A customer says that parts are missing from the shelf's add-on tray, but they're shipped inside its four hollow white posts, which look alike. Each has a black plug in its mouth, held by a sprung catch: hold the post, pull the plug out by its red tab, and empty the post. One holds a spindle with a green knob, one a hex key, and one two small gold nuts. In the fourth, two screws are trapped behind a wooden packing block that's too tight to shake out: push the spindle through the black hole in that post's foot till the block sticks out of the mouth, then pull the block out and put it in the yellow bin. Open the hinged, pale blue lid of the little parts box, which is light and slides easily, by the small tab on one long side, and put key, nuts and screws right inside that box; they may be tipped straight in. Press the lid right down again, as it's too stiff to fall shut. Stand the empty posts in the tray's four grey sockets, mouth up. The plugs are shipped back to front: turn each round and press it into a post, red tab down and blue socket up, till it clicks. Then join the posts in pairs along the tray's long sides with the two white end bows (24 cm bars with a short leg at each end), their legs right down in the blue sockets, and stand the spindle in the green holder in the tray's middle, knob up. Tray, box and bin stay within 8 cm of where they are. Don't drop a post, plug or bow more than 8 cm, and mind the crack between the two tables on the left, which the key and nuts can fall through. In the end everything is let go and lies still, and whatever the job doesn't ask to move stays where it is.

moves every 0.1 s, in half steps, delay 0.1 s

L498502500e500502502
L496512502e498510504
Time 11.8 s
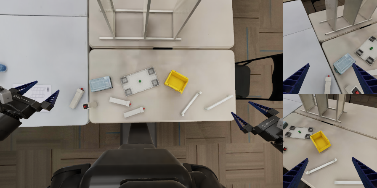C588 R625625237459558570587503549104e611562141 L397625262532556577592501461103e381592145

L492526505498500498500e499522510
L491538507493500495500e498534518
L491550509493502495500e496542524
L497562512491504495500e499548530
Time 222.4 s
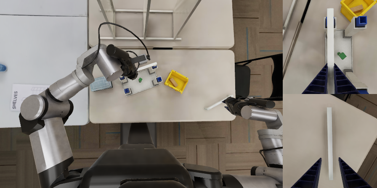C588 R660690235526596514547500412042e623589174 L499662289542589515533500406015e421598238

L500524498
L500526498
L500526500
L500526500
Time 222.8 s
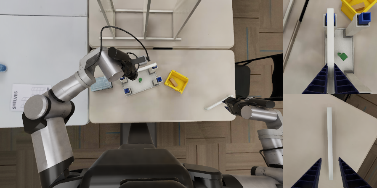C588 R660690235526596514547500412042e623589174 L499667289542589515533500406015e422600238

L500516498
L500508498
L498506498
L498506496
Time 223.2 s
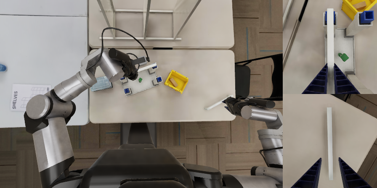C588 R660690235526596514547500412042e623589174 L499668289542589515533500406015e422601238

L498506496
L498506496
L498506498
L498506498
L498506496
L498506496
L498506496
L498506496
L498506496
L498506496498500500522
L498506498498500500522
L498504498500498500516
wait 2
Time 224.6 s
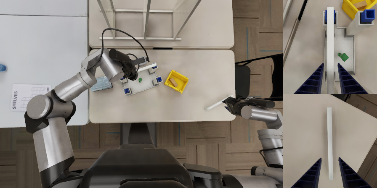C588 R660690235526596514547500412042e623590175 L499669289542589515534500406035e422601237

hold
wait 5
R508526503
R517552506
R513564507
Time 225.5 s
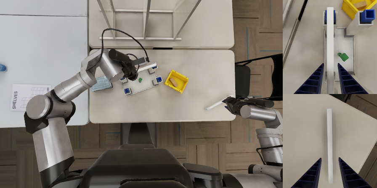C588 R661694235527595514547500412042e622593176 L499669289542589515534500406035e422601237

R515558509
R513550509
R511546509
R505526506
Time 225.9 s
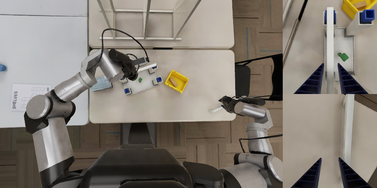C588 R664705237526596513547499412042e620604180 L499669289542589515534500406035e422601237

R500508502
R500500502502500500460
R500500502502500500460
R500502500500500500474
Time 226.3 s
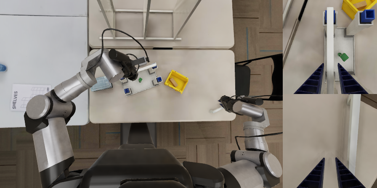C588 R665707237526595514547500412007e619606181 L499669289542589515534500406035e422601237

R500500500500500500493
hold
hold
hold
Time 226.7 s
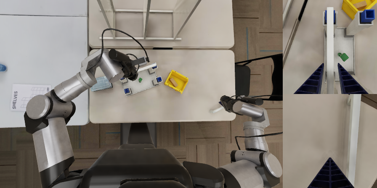C588 R665707237526595514547500412000e619606181 L499669289542589515534500406035e422601237

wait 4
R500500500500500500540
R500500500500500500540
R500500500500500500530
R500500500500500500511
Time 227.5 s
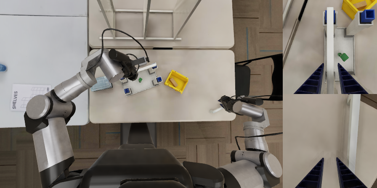C588 R665707237527595514547500412040e619606181 L499669289542589515534500406035e422601237

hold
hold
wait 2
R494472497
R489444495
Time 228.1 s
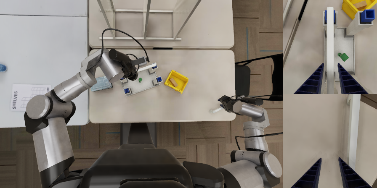C588 R664705237526595514546500411042e620602180 L499669289542589515534500406035e422601237

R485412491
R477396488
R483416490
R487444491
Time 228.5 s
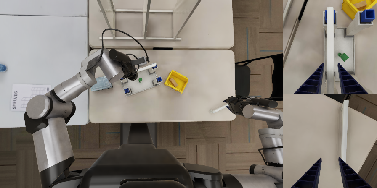C588 R661686235527595514546500411042e623588175 L499669289542589515534500406035e422601237

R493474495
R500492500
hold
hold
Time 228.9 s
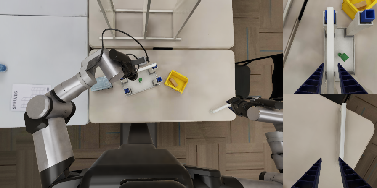C588 R660683235526595514547500412042e623583174 L499669289542589515534500406035e421600237

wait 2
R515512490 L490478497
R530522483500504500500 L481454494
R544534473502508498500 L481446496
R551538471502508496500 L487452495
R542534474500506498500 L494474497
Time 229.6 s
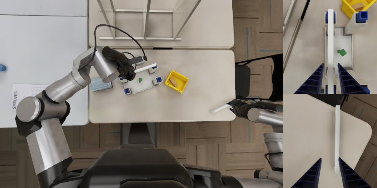C588 R667688230528595514544500410042e623587173 L495661288542589515535499406035e418598237

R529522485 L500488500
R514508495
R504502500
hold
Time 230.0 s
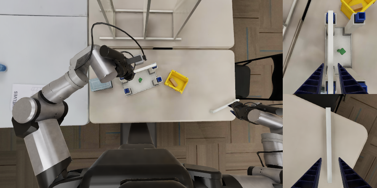C588 R672692227529595513542500409042e623592173 L494659288542589515534500406035e417596237

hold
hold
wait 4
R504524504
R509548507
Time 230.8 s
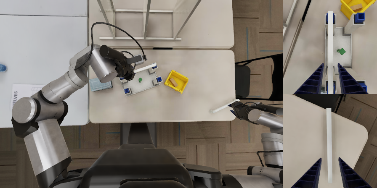C588 R673694228529595513543500410042e622595174 L494659288542589515534500406035e417596237

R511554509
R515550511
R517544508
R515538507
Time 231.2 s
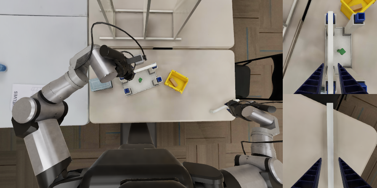C588 R675705229528595513543500410042e620604179 L494659288542589515534500406035e417596237

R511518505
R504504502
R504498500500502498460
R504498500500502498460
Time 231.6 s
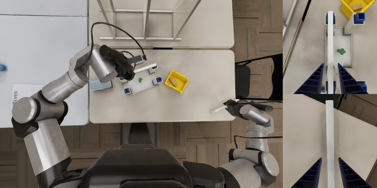C588 R676708230529595513542500409027e618608182 L494659288542589515534500406035e417596237

R502498502500500500474
R502498502500500500486
R500498502500500500486
R500500500500500500486
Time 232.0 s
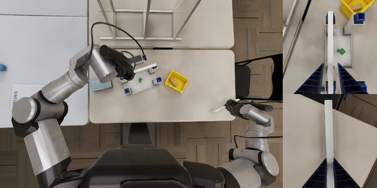C588 R676708230529595513542500409015e619607181 L494659288542589515534500406035e416596236

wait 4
R500476500 L475502493
R500452500 L450502485
R494448505502494500490 L417506474
R483458508502490502490 L396504464500498498500
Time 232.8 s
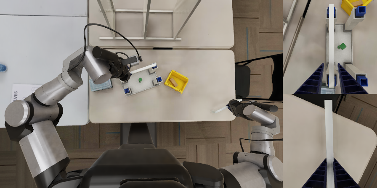C588 R676700230529595514543500410015e620602178 L484658285542589515534500406035e408595232

R466470518504480504490 L390506463
R452476525506472503490 L398506464498496500500
R422474538509454505490 L425506474
R399466553511440509490 L450504483
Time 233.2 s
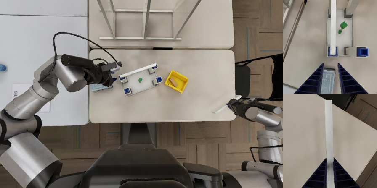C588 R665694236522595524562505422015e622595173 L463659279542589516536500407035e394592221

R387462558511436511490 L479502490
R385462558513434509490 L494502497
R384462560515434511490
R384462560513434511490e498518502
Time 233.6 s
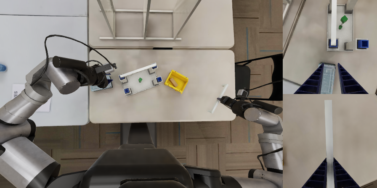C588 R641686248499593537591516463015e623592170 L461659277542589516536500407035e391591218

R383460558513436509490
R380456561515436509490
R378458549513434507490
R378460543511432505490
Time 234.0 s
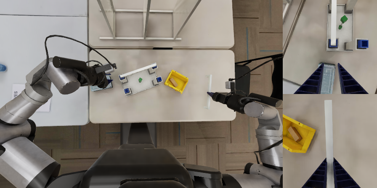C588 R616678259474589539597522513015e622594174 L461659277542589516536499407035e391591218

R377458535510432503490
R377456531510434501490
R373458521510432497490
R373456515510432495490
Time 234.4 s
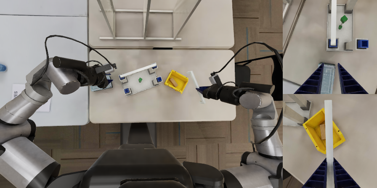C588 R594671264459587528581521554015e621596183 L461659277542589516536499407035e391591218

R372456507507432493490
R374456503509430491490
R371454497511430489490
R370454491511430489490
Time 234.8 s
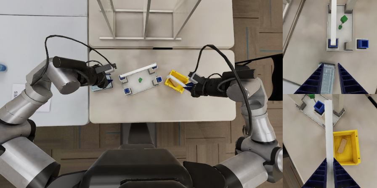C588 R565661264455589509540511591015e615599200 L461659277542589516536499407035e391591218

R370452489511430489490
R372452489511432487490
R376454491511434487490
R382458490511436487490
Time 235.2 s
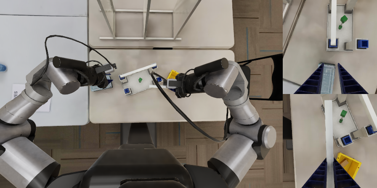C588 R541653262462592495497504600015e606600216 L461659277542589516536499407035e391591218

R415470493507454491490
R445478496505470493490e462458542
R478490498502486496490e488462519
R494496503
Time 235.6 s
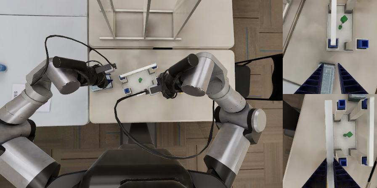C588 R525647260470595489466500594015e594596229 L461659277542589516536499407035e391591218

hold
hold
hold
R479512508
R459526514
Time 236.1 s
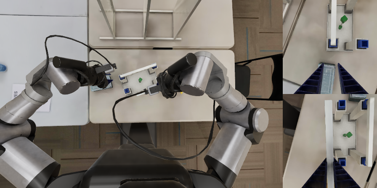C588 R525648261470595489466500594015e592595231 L461659277542589516536499407035e391591218

R446536518
R440540522502500498490e453498527
R446536520e456492525
R456530519
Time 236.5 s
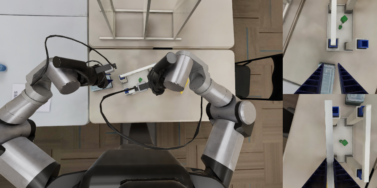C588 R513655265470595490466500594015e584597235 L461659277542589516536499407035e391591218

R473522511
R486514505
R494516503
R496518500
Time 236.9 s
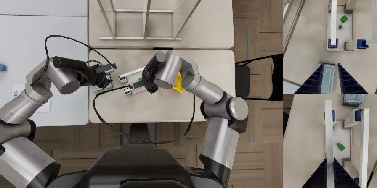C588 R508659267471595490466500594015e579598237 L461659277542589516536499407035e391591218

R500520498
R500520498e502500500
R500522498e502500500
R502520502
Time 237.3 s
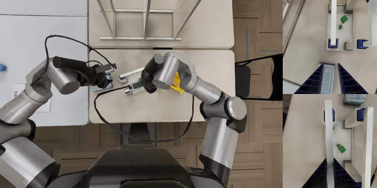C588 R508663267471595490466500594015e579599237 L461659277542589516536499407035e391591218

R502522502
R500524498
R500524498
R500524498
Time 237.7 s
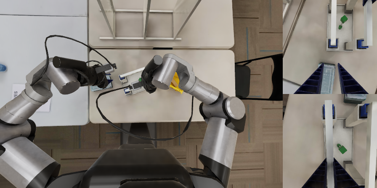C588 R508668267471595490466500594015e579600237 L461659277542589516536499407035e391591218

R500516498
R500506498
R502506498
R502506498
R502506498
R502506498
R502506498
R502506498
R502506498
R502506498
R502506498
R502506498
R502506496
R502506496498502500522
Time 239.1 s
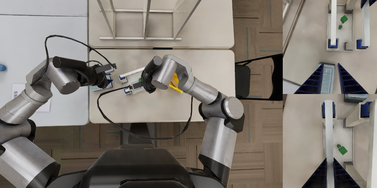C588 R508669267471595490466499594015e579601236 L461659277542589516536499407035e391591218

R502506498498502500522
R502504498500500498516
hold
hold
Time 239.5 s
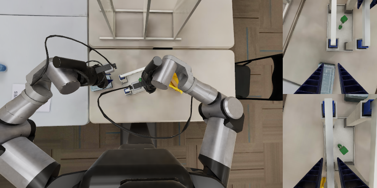C588 R508670267471595490466500594035e579601236 L461659277542589516536499407035e391591218

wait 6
R506480503
R513460505
R517436510
R521426510
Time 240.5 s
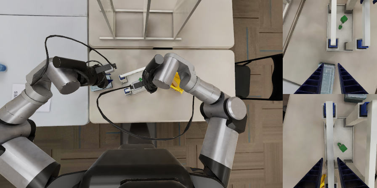C588 R510663267472595489466501594035e580598237 L461659277542589516536499407035e391591218

R517440510
R513458507
R506480503
R502494504
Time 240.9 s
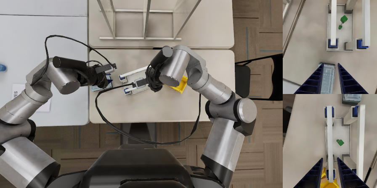C588 R513654269472595490466500594035e581593237 L461659277542589516536499407035e391591218

hold
hold
hold
hold
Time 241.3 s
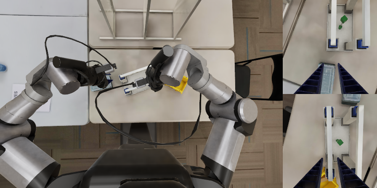C588 R513653269472595490466500594035e581593237 L461659277542589516536499407035e391591218

hold
hold
hold
hold
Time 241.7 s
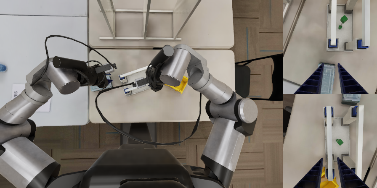C588 R513653269472595490466500594035e581593237 L461659277542589516536499407035e391591218

hold
hold
hold
hold
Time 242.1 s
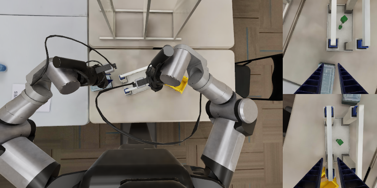C588 R513653269472595490466500594035e582593237 L461659277542589516536499407035e391591218

done
